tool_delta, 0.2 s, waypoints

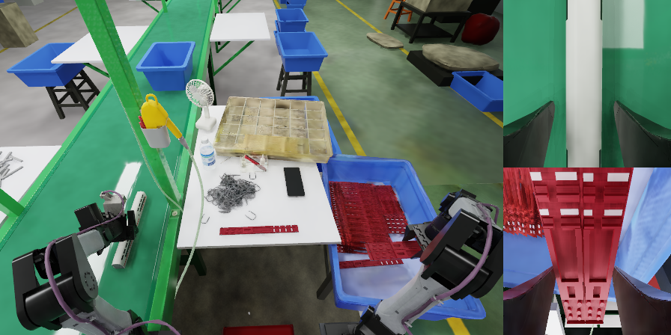R 526 759 343, 8 100 1, 5 1 -100, 56. L -467 793 433, -4 69 73, 100 0 6, 58. Camera 816, -1 73 69, 100 1 0

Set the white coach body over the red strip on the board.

R499500501500500499459 L500501501499500501457
